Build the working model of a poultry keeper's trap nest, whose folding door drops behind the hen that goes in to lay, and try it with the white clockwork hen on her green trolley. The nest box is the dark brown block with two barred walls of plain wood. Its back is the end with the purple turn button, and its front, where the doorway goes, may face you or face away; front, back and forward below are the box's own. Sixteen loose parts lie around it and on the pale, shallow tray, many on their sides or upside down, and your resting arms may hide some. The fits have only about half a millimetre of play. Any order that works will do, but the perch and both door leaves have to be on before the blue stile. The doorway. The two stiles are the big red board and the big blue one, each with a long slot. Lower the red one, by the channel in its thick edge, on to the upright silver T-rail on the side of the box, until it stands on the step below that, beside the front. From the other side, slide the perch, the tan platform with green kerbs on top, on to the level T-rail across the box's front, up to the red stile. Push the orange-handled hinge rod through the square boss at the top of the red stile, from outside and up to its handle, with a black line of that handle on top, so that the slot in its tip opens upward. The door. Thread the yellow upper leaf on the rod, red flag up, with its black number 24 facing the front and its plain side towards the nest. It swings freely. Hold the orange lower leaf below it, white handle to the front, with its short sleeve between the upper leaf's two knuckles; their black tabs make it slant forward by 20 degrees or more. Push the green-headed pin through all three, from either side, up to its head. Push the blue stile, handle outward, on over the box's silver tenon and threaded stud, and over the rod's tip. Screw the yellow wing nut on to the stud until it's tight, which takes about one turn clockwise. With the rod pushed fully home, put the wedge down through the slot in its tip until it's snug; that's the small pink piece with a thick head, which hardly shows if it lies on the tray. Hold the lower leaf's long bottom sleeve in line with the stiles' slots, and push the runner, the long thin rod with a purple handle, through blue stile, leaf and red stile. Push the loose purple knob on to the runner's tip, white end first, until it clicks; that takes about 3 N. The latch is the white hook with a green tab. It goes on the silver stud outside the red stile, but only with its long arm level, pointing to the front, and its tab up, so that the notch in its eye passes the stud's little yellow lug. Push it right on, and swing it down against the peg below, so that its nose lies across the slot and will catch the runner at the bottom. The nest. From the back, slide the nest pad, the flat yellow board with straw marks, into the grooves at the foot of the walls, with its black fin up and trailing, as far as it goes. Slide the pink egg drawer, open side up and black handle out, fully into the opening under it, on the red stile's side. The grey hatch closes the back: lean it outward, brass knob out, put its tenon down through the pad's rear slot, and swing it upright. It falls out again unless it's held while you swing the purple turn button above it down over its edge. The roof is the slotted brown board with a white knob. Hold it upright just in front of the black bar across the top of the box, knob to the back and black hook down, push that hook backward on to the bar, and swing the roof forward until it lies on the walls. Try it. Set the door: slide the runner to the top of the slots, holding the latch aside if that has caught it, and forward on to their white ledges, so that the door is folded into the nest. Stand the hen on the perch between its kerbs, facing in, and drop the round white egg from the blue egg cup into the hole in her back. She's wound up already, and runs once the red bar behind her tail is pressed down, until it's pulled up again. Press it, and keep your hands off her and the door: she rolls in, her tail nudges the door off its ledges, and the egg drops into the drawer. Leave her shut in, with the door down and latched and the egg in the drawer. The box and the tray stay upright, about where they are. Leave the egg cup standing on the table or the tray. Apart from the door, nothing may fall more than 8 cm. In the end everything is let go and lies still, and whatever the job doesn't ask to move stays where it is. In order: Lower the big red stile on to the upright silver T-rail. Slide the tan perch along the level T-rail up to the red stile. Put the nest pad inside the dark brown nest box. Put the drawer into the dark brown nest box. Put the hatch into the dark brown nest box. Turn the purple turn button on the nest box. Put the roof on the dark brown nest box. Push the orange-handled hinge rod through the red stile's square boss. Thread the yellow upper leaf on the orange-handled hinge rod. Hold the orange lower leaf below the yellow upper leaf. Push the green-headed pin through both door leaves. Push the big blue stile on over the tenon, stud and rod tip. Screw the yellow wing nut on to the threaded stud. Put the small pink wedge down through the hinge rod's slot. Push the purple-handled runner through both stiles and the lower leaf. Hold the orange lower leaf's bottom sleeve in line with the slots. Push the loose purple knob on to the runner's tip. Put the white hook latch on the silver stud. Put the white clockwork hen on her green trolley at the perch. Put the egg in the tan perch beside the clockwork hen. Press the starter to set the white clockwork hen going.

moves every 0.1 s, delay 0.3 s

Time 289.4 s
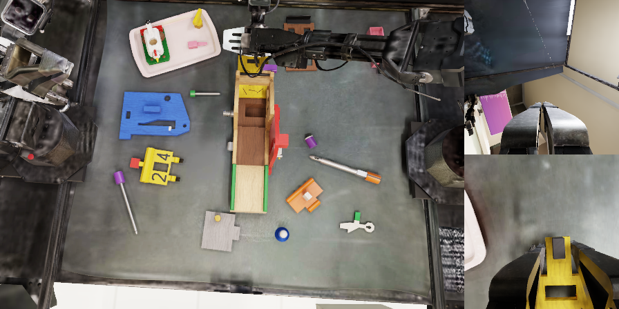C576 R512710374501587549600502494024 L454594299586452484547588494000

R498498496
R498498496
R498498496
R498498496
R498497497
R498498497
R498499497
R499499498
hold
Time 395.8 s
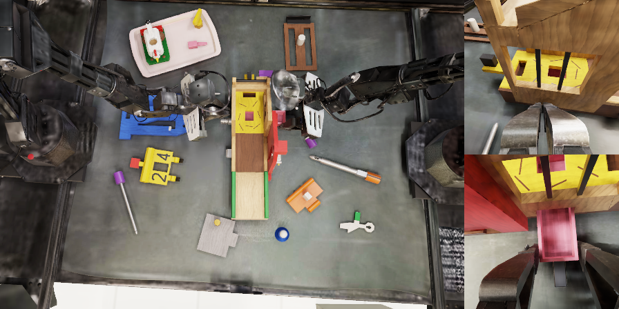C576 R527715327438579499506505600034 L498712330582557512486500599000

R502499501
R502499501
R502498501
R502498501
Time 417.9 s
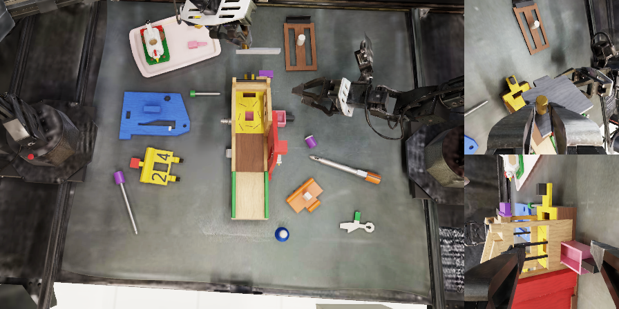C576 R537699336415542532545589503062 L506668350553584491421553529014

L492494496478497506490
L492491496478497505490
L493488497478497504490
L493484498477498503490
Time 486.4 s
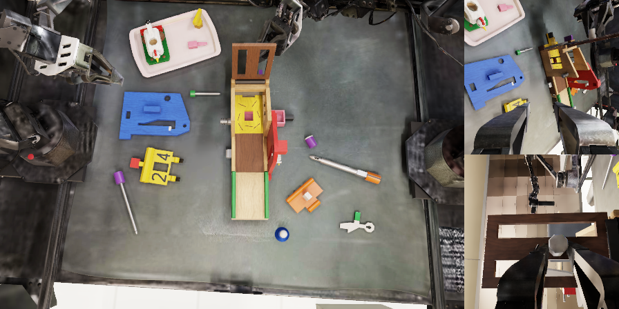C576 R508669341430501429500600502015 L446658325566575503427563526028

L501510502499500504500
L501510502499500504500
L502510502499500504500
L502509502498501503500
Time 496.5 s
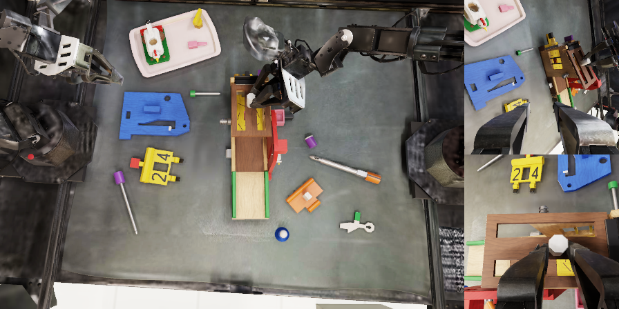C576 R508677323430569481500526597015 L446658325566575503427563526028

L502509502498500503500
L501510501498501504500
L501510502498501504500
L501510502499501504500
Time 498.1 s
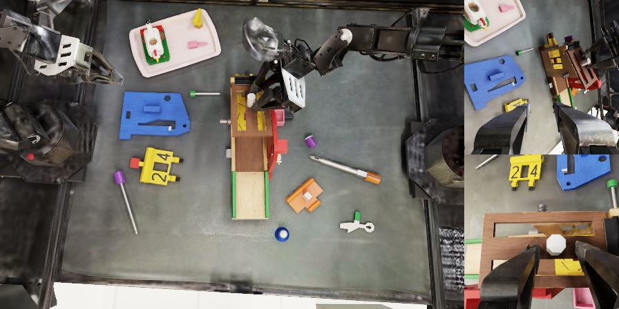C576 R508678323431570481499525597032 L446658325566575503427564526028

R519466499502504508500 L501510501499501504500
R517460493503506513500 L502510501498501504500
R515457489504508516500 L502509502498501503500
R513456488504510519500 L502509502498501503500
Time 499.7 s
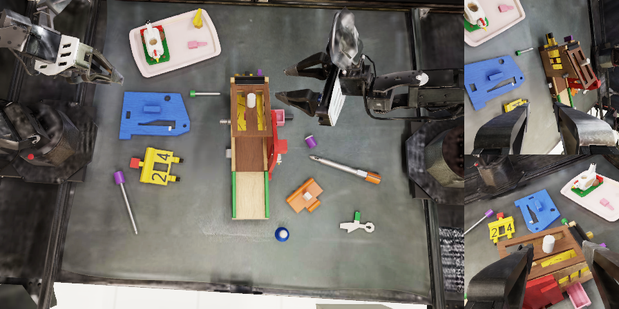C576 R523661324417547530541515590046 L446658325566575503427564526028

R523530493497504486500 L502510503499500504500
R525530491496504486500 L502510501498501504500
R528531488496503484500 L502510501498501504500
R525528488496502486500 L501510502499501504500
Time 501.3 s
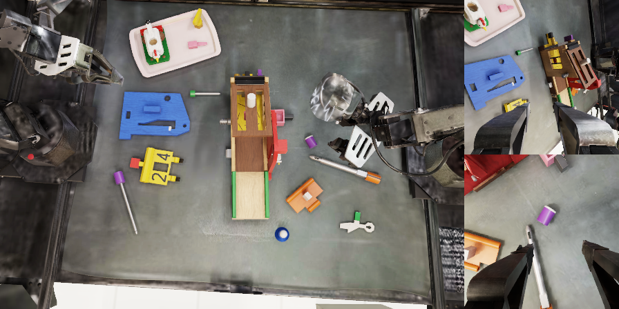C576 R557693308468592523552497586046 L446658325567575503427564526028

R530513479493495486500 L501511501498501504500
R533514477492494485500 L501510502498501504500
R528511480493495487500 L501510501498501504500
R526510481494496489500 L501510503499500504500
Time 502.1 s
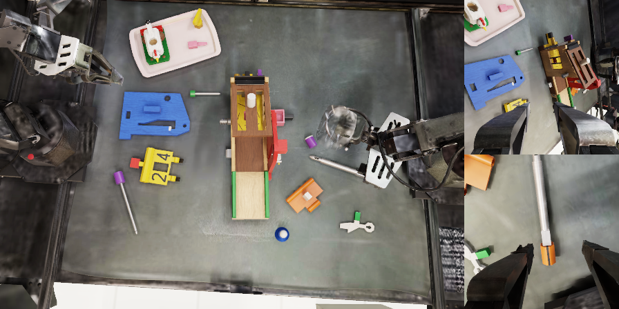C576 R574700295494600506541497591046 L446658326566575504427563526028

R513508494498498495500 L501510502499501504500
R512510495499498495500 L501510502498500504500
R512511496499498495500 L502510502499501504500
R511510495499498496500 L502510502499500504500
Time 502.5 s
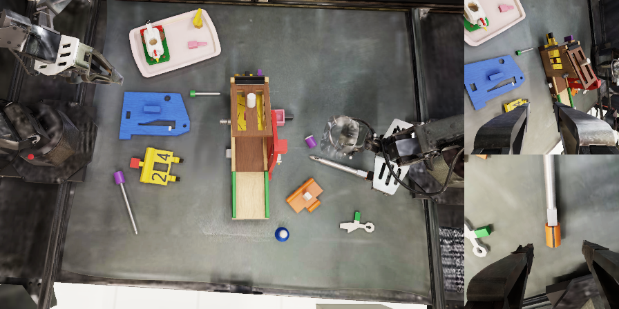C576 R578701292500600501538499592046 L446658325566575503427563526028

R511510496499498496500 L501510502498501504500
R510510496498498496500 L502510501498501504500
R509508497499499496500 L501510502498500504500
R508507499499499497500 L501510502499500504500
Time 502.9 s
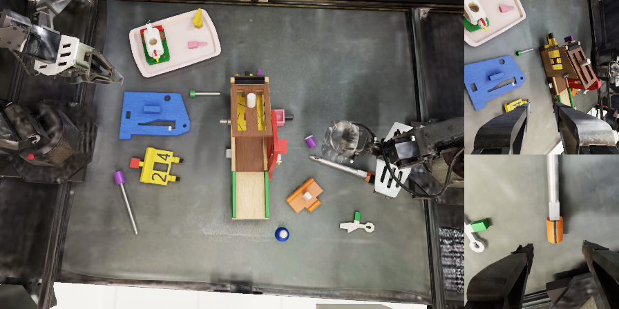C576 R580703290503600500537499593046 L446658325566575503427563526028

R506505500 L502510502498500504500
R506505500 L502510502498501504500
R506504500 L502510502499501503500
R506504501 L502509502499501503500
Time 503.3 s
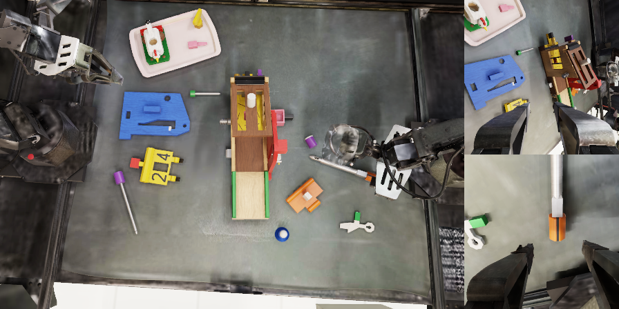C576 R581704290504600499536500593046 L446658326566575503427563525028

R506504501 L502510503499500504500
R506504501 L501510503499500504500
R506504501 L501510502498500504500
R506504500 L502510501498501504500
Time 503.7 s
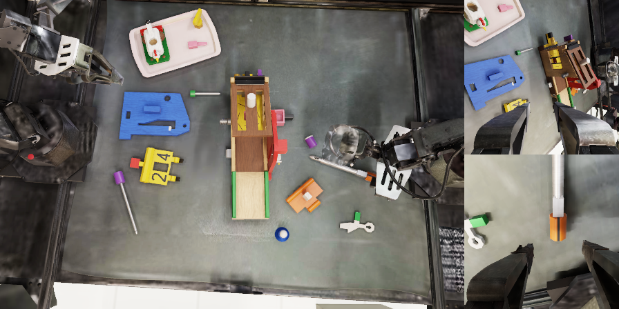C576 R581704289504600498536500593046 L446658325566575503427564526028

R506504500 L501510501498501504500
R506504501 L501510502498500504500
R506504501 L501510502498500504500
R506504501 L501510502499501504500
R506504500 L502511502499501504500
R506504500 L501510502499500504500
R506504501 L501510502498500504500
R505504501 L502510501498501504500
R505504501 L502510502498501503500
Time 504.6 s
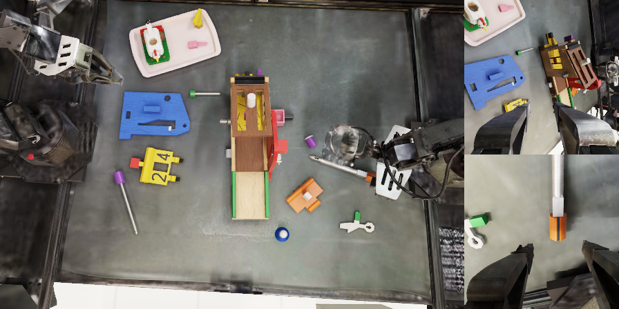C576 R581704289504600498536500593046 L446658326566575503427563526028

R506504500 L501510502499501504500
R506504500 L501510503499500504500
R505503501 L501511502498500504500
R506504500 L502510502498500504500
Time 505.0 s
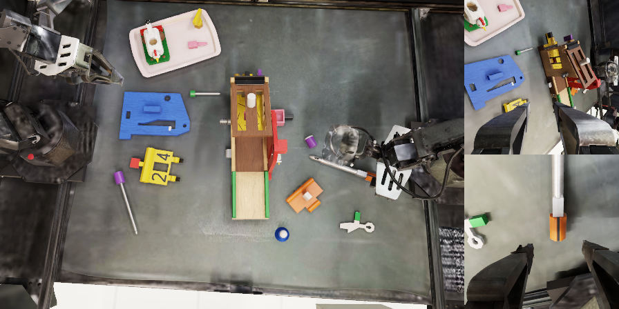C576 R581704289504600498536500593046 L446658325567575503427564526028

R506504501 L501510502498500504500
R506504501 L501510502498500504500
R506504501 L501510501498501504500
R506508501 L501510502499501504500
R506513500 L502510502499500504500
R507517500 L502510502499500504500
R507517500 L502509502499501503500
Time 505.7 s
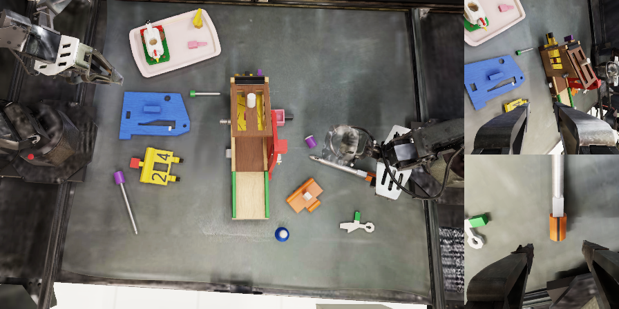C576 R581705289504600498536500593046 L446658325566575503427563526028

R507517500 L502510501498501503500
R507517500 L501509502498501504500
R508513501 L501510503499500504500
R507511501 L501511503499500504500
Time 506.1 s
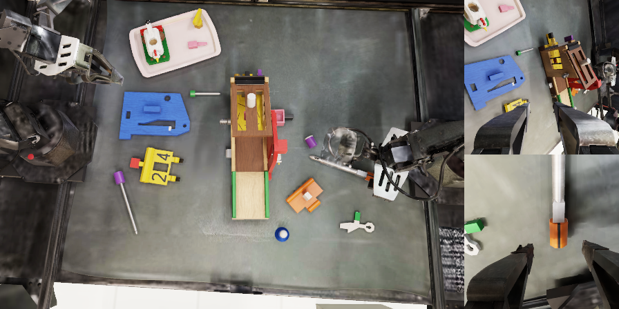C576 R581709289504600498536500593046 L446658325566575503427564526028

R507511500 L502509503499500503500
R507512500 L502510502498500504500
R507510500 L501511502498500504500
R507509500 L501510502498500504500
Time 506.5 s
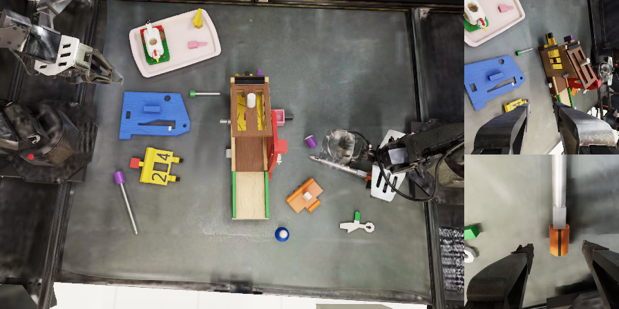C576 R581712289504600498536500593046 L446658326566575503427563526028

R507509500 L501511502498500504500
R507509500 L501510502498501504500
R507507500 L501510502498500504500
R507505501 L501510502499500504500
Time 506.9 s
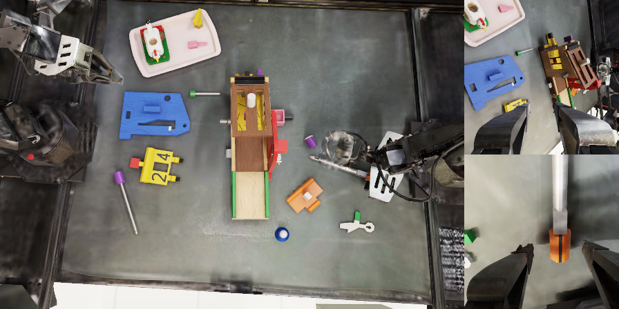C576 R581715289504600498536500593046 L446658326566575503427563526028

R508504501 L501511502499500504500
R508504501 L502510502499501504500
R507504500 L502510501498501504500
R508504501 L501510501498501504500
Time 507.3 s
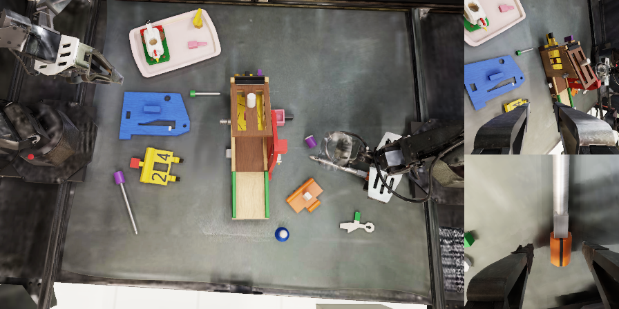C576 R581715289504600498536500593046 L446658326566575504427563526028

R505503500 L501510501498501504500
R505502500 L502510502498501504500
R505502500 L502510502499501504500
R505502500 L501510502499500504500
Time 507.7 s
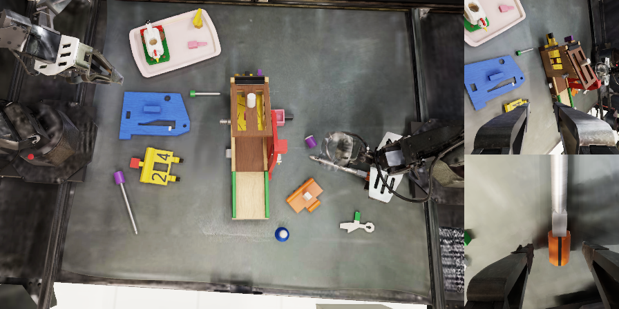C576 R582716290505600499536500593046 L446658325566575503427563526028

R504502500 L501510503499500504500
R504502500 L502509502498500503500
R504502500 L502510502498501503500
R504502500 L502509502499501503500
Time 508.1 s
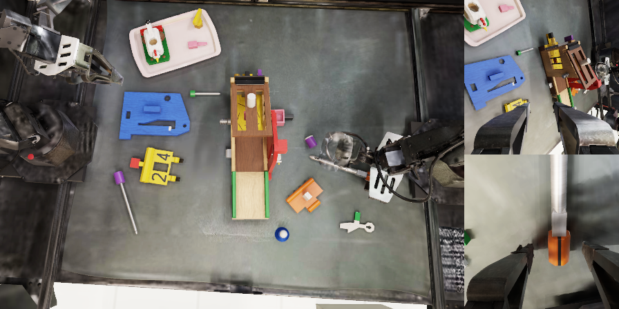C576 R582716290505600499536499593046 L446658326566575503427563526028

R504501500 L501511502499500504500
R504502500 L501511502498500504500
R503501500 L501510502498500504500
R503501500 L501511501498501504500
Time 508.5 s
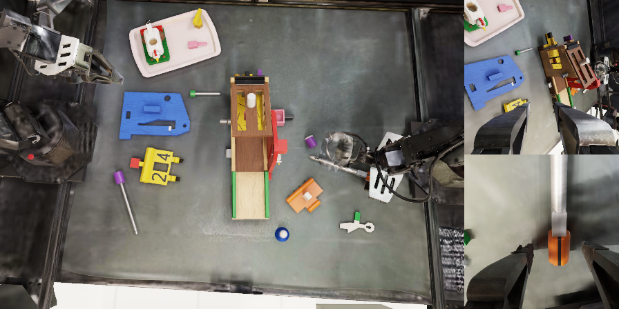C576 R582716290505600499536499593046 L446658326566575503427564526028

R502501500 L501511502499500504500
R503501500 L501511502499501504500
R503501500 L501510502498501504500
R503501500 L501511501498501504500
R503501500 L501511502498500504500
R503501500 L501510502499500504500
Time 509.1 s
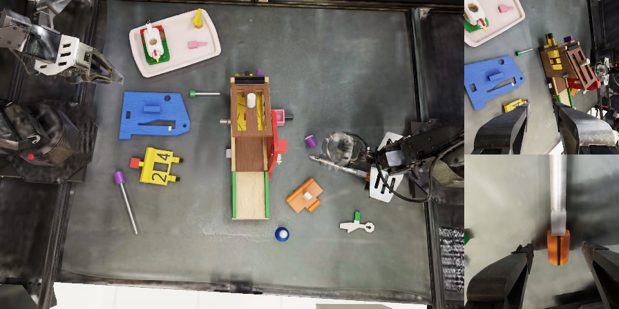C576 R583716290505600499536499593046 L446658325567575503427564526028

R503501500 L501511502498500504500
R502501500 L501510502498500504500
L501510502499501504500
R503501500500500499460 L501510502499501504500
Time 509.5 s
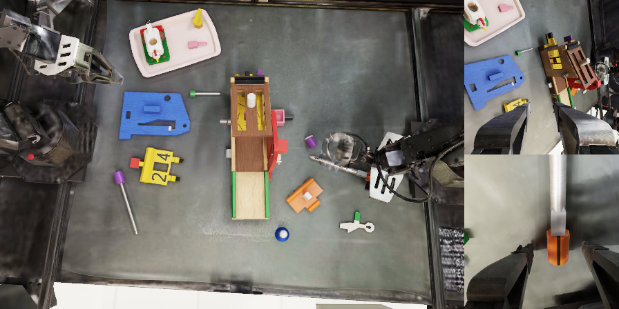C576 R583716290505600499536499593046 L446658326566575503427563526028

R502501500500500500460 L501511502498501504500
R502501500500500500468 L501511502498500504500
R502501500500500500482 L501511502498500504500
R501501500500500500482 L501511502499500504500
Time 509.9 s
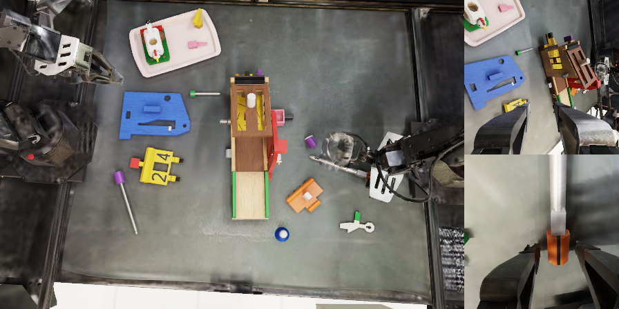C576 R583716290506600499536499593019 L446658325566575503427564526028

R502501499500500499482 L501510502499500504500
R500489500 L502510502498500504500
R499477501500499500490 L502510501498501504500
R490462504500494502490 L501510501498501504500
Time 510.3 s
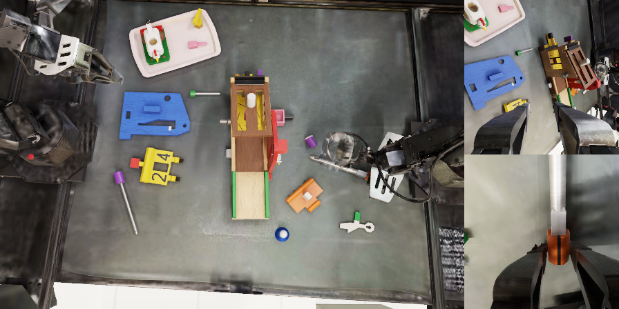C576 R583716290505600499536499593019 L446658326566575504427563526028

R482455507500490503490 L501510502499501504500
R478446512500486504490 L501510502499501504500
R477441517500483504490 L501510502499501504500
R480439519501483505490 L502510502499500504500
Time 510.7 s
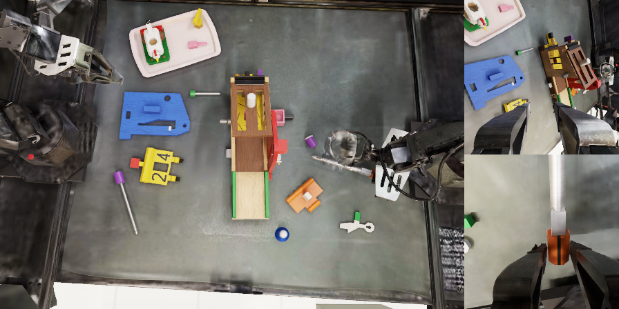C576 R582706290506600499529499596019 L446658325566575503427563526028

R484440520501484505490 L502510502499500504500
R486453516501489504490 L501510501498501504500
R486464512501493503490 L501510502498501504500
R486478507501497502490 L502510502498501503500
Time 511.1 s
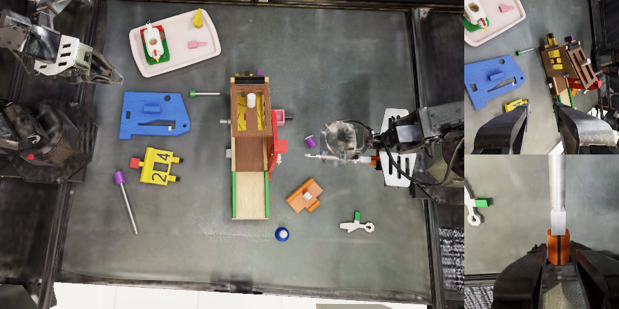C576 R576687296503600500506500600019 L446658326566575504427563525028

R487487504 L502509503499500503500
R487493503 L501510503499500504500
R487495502 L501510503499500504500
R490496502 L501510502498500504500
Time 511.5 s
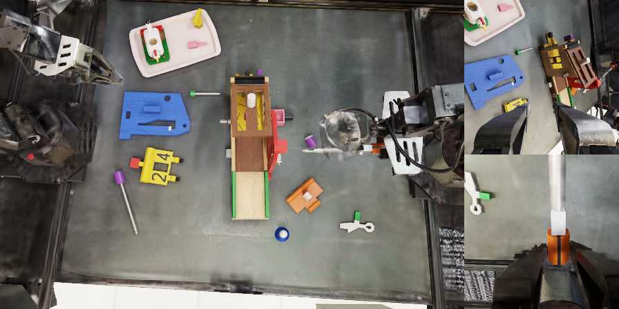C576 R573680298502600501499499600019 L446658325566575503427564526028

R493496502 L501510502498500504500
R494495502 L501510502498500504500
R494495502 L501510501498500504500
R495495502 L502510501498500504500
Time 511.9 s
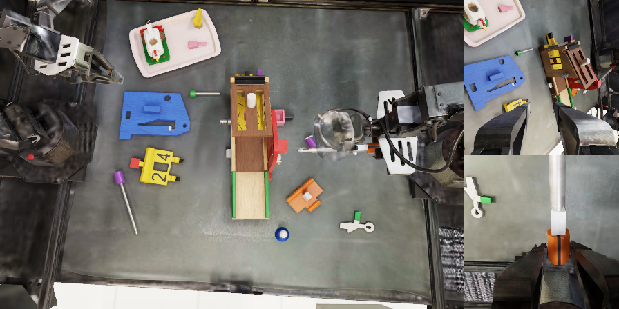C576 R571680298502600501499499600019 L446658326566575503427563526028

R494495502 L502510502498500504500
R494495502 L502509502499501503500
R495495502 L502510502499501504500
R495496502 L501510502499501504500
R495495502 L502510502499501504500
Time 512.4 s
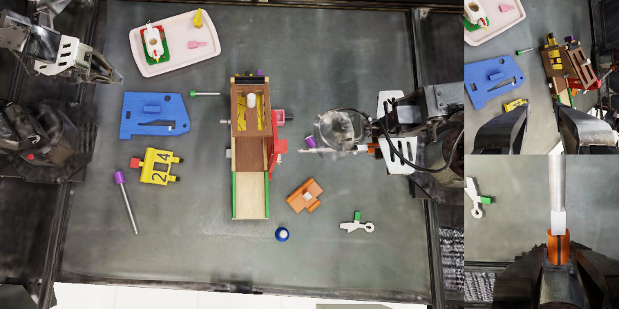C576 R571679298502600501499499600019 L446658326566575503427563525028

R495495502 L502510501499501504500
R495495502 L502510502499501504500
R495495502 L501510501498501504500
R495495502 L502510501498500503500
R495495502 L501510502498500504500
R495495502 L501510502498500504500
R495495502 L501510502498500504500
R496496502 L501510502498501504500
R496497501 L501510502498500504500
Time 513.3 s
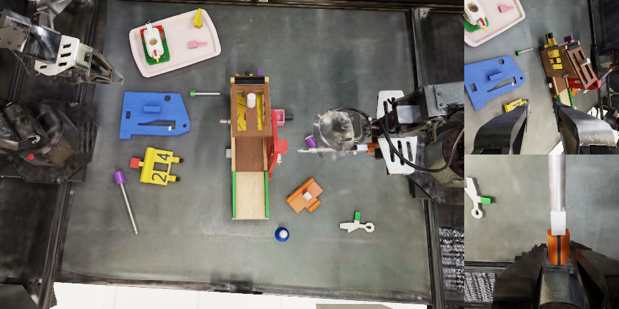C576 R570679298502600501499499600019 L446658325566575503427563526028

R497497501 L501510503499500504500
R497497501 L502510503499500504500
R497497501 L501510502498500504500
R497497501 L502509502498500503500
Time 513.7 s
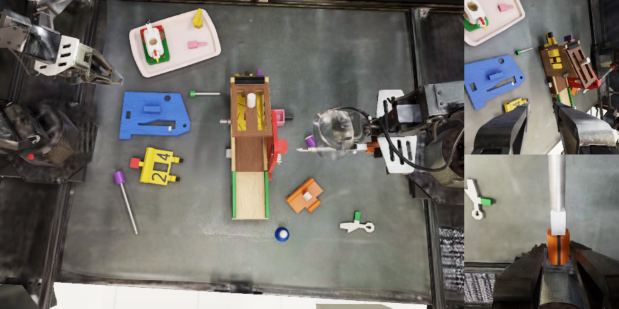C576 R570679298501600501499499600019 L446658325566575503427563526028

R497497501 L502510501498501504500
R498498501 L501510502499501504500
R498498501 L501510502499501504500
L501510502499500504500
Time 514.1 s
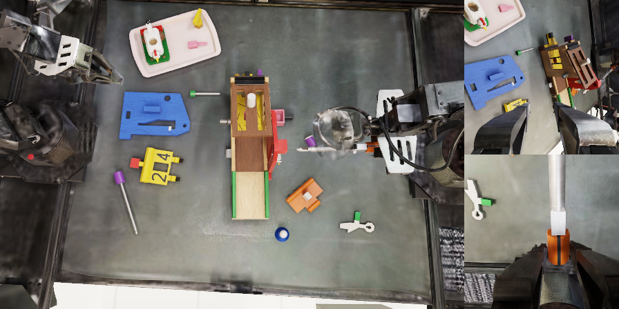C576 R570679298501600501499499600019 L446658325566575503427563526028

L501510502499500504500
L502510502498501504500
L502509502498501503500
L501510502499501504500
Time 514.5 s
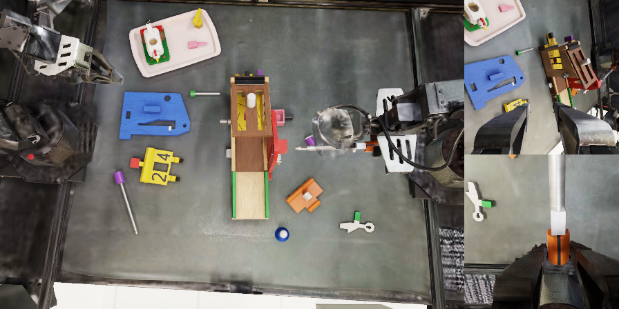C576 R569678298500600501500499600019 L446658326566575504427563525028

L501510503499500504500
L501510502499500504500
L502510501498500504500
L502510502498501504500
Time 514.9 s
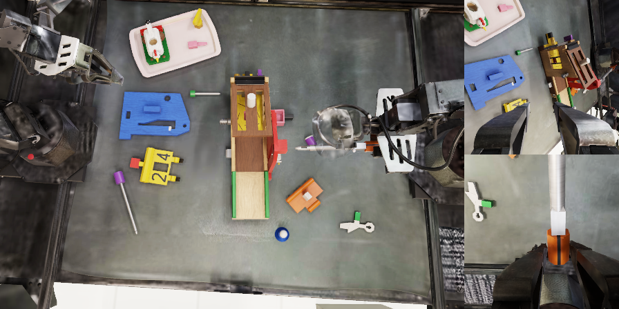C576 R569678298500600501500499600019 L446658326566575503427563526028

L501510502498501504500
L501510502499501504500
L502510503499500504500
L502510502499500504500
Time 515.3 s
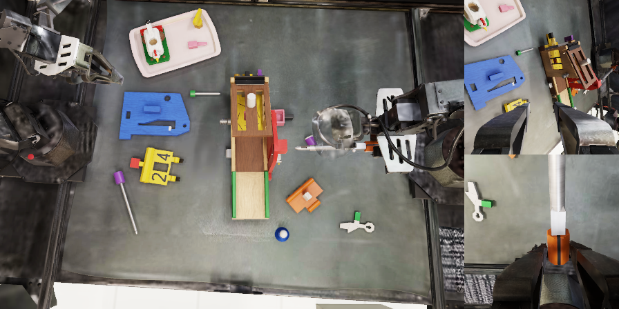C576 R569678298501600501500499600019 L446658325566575503427563526028

L502509502498500503500
L502509501498501503500
L501511502498501504500
L501510502499501504500
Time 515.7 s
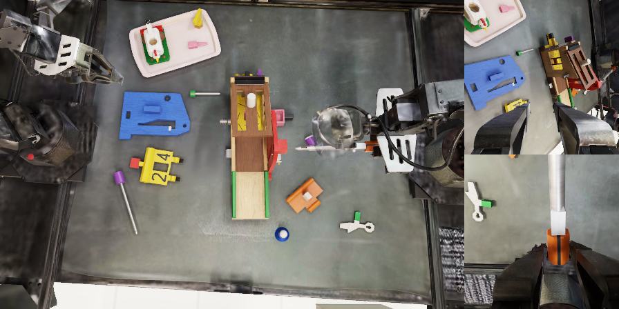C576 R569678298501600501500499600019 L446658326566575503427563526028

L501511503499500504500
R498500498499500498490 L501511503499500504500
R496500496499501497490 L501510502499500504500
R495500498499501497490 L501511502498500504500
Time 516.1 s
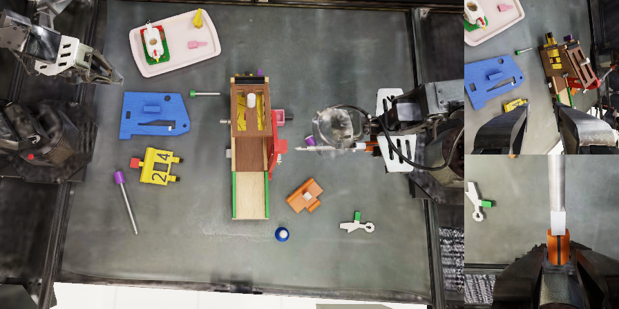C576 R569678298501600501500499600019 L446658325566575503427564526028

R495500500 L501510501498500504500
R494500502 L501510501498501504500
R494500503 L501511502498501504500
R496500502 L501510502499501504500
